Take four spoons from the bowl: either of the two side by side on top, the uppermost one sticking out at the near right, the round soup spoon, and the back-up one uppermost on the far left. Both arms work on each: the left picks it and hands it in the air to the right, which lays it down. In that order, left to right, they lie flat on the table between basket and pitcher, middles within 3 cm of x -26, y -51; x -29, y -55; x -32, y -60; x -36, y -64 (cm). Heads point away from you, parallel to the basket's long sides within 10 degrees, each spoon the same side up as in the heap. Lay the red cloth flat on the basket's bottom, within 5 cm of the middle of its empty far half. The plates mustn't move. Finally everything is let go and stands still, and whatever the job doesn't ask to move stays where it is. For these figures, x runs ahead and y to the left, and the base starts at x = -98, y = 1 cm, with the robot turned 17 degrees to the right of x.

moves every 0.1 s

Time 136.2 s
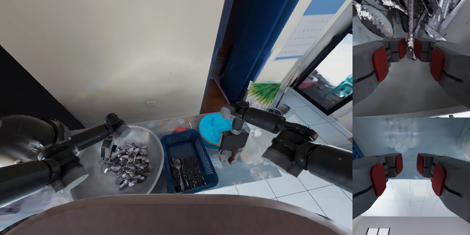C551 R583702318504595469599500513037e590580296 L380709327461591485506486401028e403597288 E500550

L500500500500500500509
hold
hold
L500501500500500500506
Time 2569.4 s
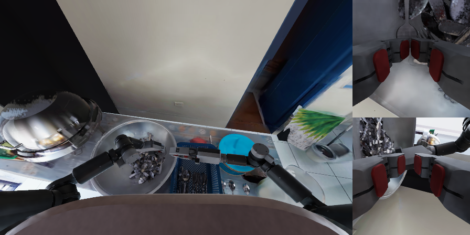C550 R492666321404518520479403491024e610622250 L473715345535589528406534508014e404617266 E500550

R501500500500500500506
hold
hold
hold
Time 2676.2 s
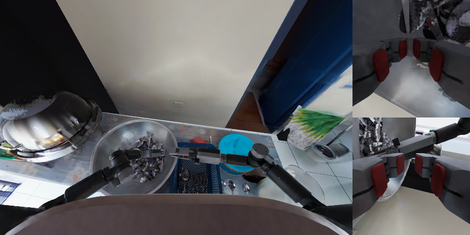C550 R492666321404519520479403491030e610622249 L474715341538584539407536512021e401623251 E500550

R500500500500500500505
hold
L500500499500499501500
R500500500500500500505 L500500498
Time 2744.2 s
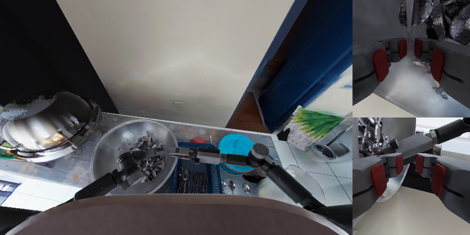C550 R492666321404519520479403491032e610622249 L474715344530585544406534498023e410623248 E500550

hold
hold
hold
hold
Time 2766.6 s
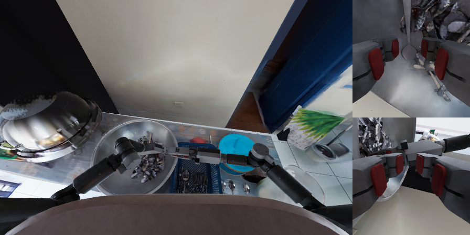C550 R492666321404519520479403491032e610622249 L472710339530591528405530504056e409620259 E500550

L500500500500500500506
hold
R500500500500500500505
R500500500 L500500500500500500506
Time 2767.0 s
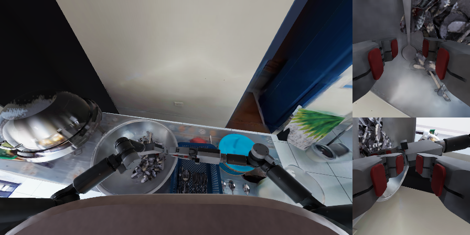C550 R492666321404519520479403491029e610622249 L472710339530591528405530504056e409620259 E500550

hold
hold
L500500500500500500506
hold
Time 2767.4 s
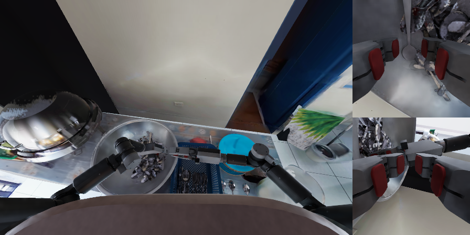C550 R492666321404519520479403491027e610622249 L472710339530591528405530504055e409620259 E500550

hold
R500500500500500500507 L500501500500500500505
R500500500
hold
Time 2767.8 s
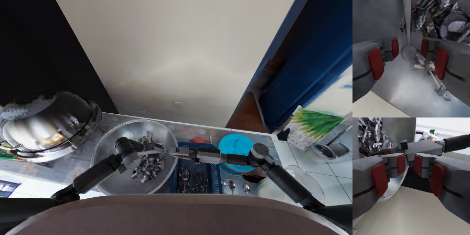C550 R492666321404519520479403491029e610622249 L472710339530591528405530504057e409620259 E500550

R501501500500500500506 L500500500500500500505
R500501500
hold
L500500500500500500505
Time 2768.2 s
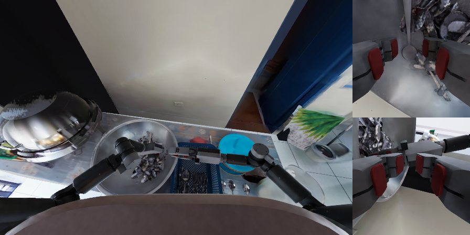C550 R492666321404519520479403491032e610622249 L472710339530591528405530504056e409620259 E500550

hold
hold
hold
R500500500500500500506
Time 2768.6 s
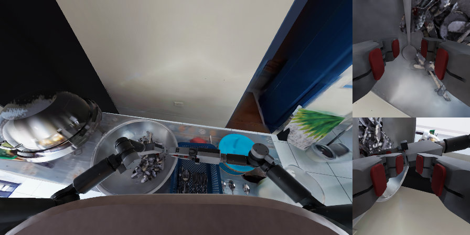C550 R492666321404519520479403491032e610622249 L472710339530591528405530504054e409620259 E500550

L501501500499499500465
L501502500499499499467
R500500500500501500505 L502502500499499499500
hold
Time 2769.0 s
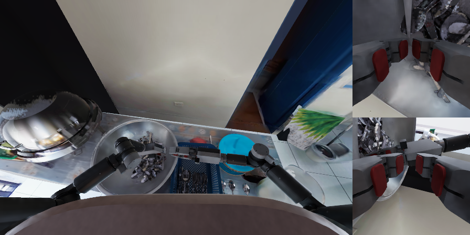C550 R492666322404519520479403491032e610622249 L473711338530591528405531502017e409620259 E500550

L501501499499499500500
L501502500498498499500
R500500500500500500506 L502502500498498499500
L501502500499498499500
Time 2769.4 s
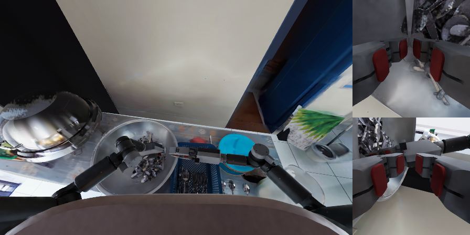C550 R492666322404519520479403491030e610622249 L473711338531592526405532500020e410619260 E500550

L502502500498498499500
R500500500500500500506 L502502499
hold
L501502500499499500500
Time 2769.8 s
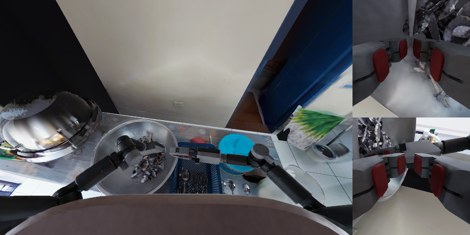C550 R492666321404519520479403491028e610622249 L474712338531592525405533498020e410619261 E500550

R500500500500500500507 L501502500498498499500
L501502500
L501502500499499500505
R501500500500500500505
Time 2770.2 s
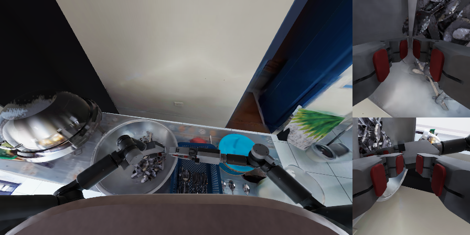C550 R492666321404519520479403491032e610622249 L474713338531592524406533495018e411618261 E500550

L502502500
L502502500
R500500500500500500505 L501502501
L501502501
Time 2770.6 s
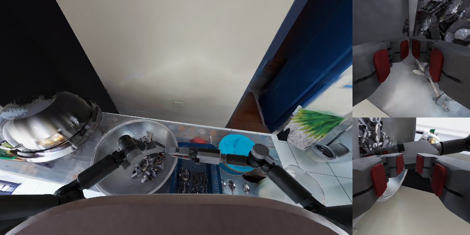C550 R492666321404519520479403491029e610622249 L474714338531592524406533495016e411618262 E500550

L501502500
L501503500500500500505
L501503500e496499503
Le495499503
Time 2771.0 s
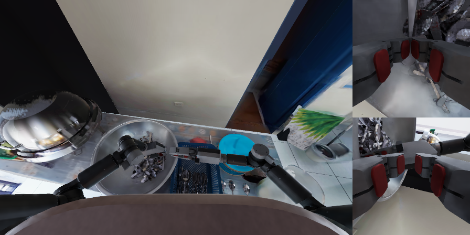C550 R492666321404519520479403491028e610622249 L475714339531592524406533495016e411618262 E500550

hold
hold
hold
hold
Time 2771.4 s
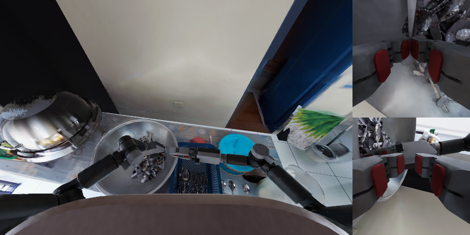C550 R492666321404519520479403491030e610622249 L475715339531592524406533495017e410618262 E500550

R500500500500500500505 L500500500500499500507
hold
hold
R500501500500500500506
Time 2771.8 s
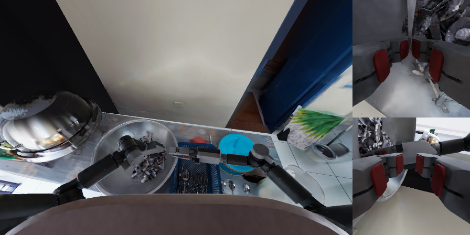C550 R492666321404519520479403491032e610622249 L474715339531592525406533494019e410618263 E500550

hold
hold
R500500500500500500505
hold
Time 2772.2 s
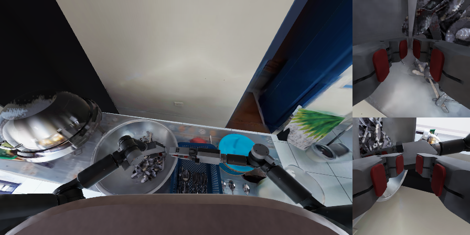C550 R492666321404519520479403491029e610622249 L475714339531592525406533494020e410618263 E500550

hold
hold
hold
hold
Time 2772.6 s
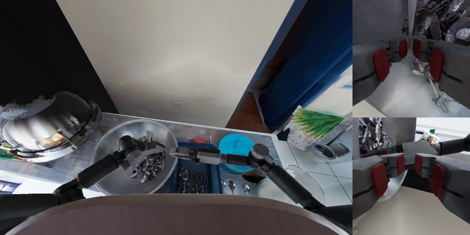C550 R492666321404519520479403491027e610622249 L475714339531592525406533494019e410618262 E500550

hold
R500500500500500500505
L500500500500500500505
hold
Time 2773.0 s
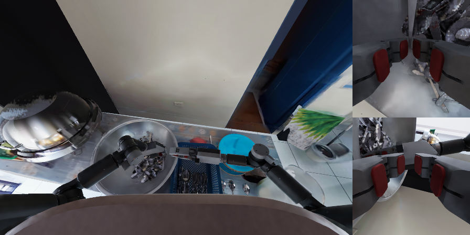C550 R492666321404519520479403491029e610622249 L475714339531592525406533494017e410618262 E500550

R500500500500500500506
hold
hold
R500500500500500500506
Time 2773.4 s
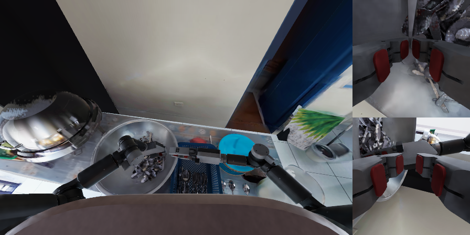C550 R492666321404519520479403491032e610622249 L475714339531592525406533494016e410618262 E500550

hold
L500500500500500500506
R500500500500500500505
hold
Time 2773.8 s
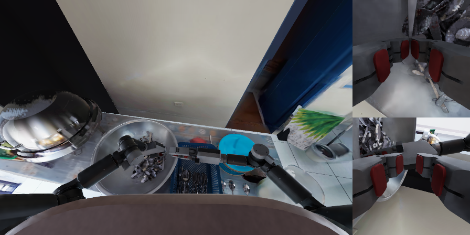C550 R492666321404519520479403491030e610622249 L475714339531592525406533494017e410618262 E500550

hold
hold
hold
hold
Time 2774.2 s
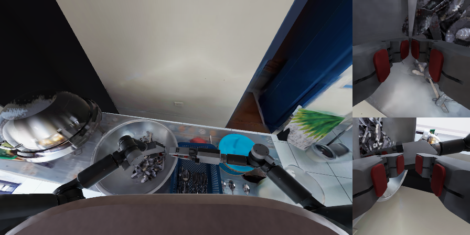C550 R492666321404519520479403491028e610622249 L475714339531592525406533494019e410618262 E500550

hold
R500500500500500500506
hold
hold
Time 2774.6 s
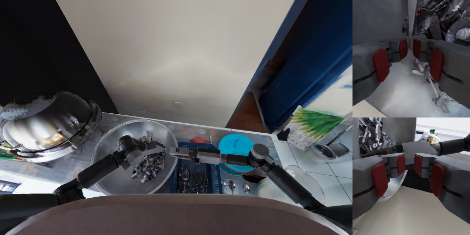C550 R492666321404519520479403491029e610622249 L475714339531592525406533494020e410618262 E500550

R500500500500500500505
hold
hold
R500500500500500500505
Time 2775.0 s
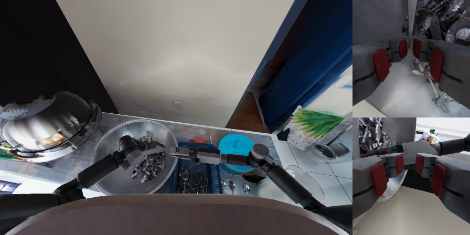C550 R492666321404519520479403491032e610622249 L475714339531592525406533494019e410618262 E500550

hold
hold
L501500500500501500505
hold
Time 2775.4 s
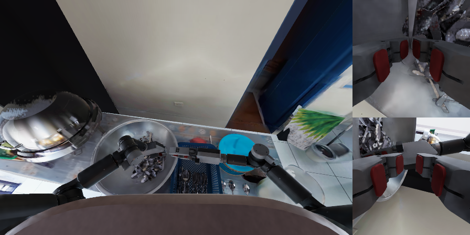C550 R492666321404519520479403491032e610622249 L475714339531592525406533494019e410618262 E500550

hold
L500500500500500500505
R501500500500500500506
R500500500
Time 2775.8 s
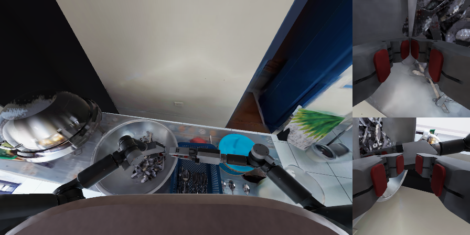C550 R492666321404519520479403491028e610622249 L475714339531592524406533495017e410618262 E500550

R500501501
R500500500500500500505
hold
hold
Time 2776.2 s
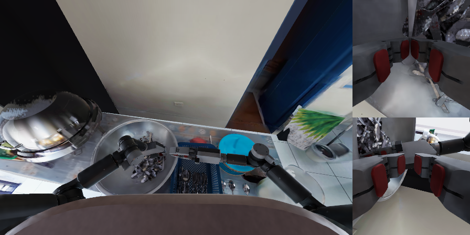C550 R492665322404519520479403491025e610622249 L475714339531592524406533495015e410618262 E500550

R500501500500500500505 L500501500500500500505
hold
hold
hold
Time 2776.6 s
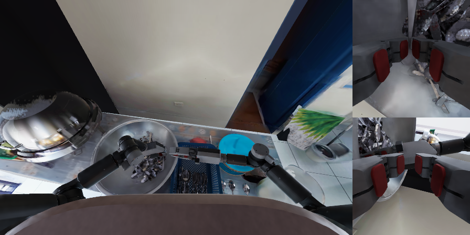C550 R492666321404519520479403491028e610622249 L475715339531592524406533495018e410618262 E500550

R500500500500500500505
hold
hold
R501500500500500500506
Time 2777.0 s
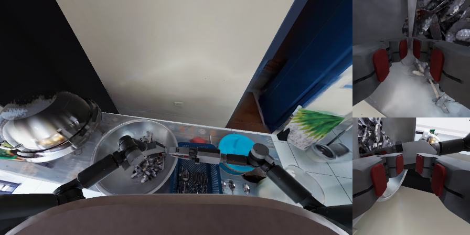C550 R492666321404519520479403491032e610622249 L475715339531592524406533495020e410618262 E500550

hold
hold
L500500500500501499505
L501500501500502499507
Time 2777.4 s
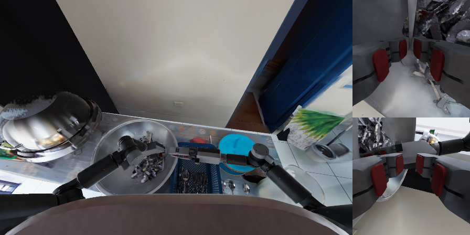C550 R492666321404519520479403491029e610622249 L475715338532592524406534496020e410618263 E500550

hold
L501499501
L500502500
hold
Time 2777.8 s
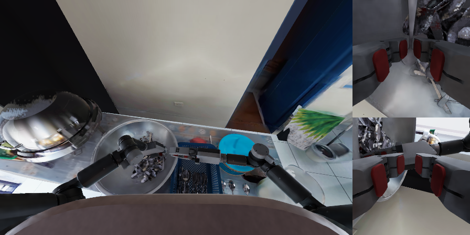C550 R492666321404519520479403491028e610622249 L475715339532592524406534496019e410618263 E500550

hold
R500500500500500500505 L501501500500500500505
hold
L500502500
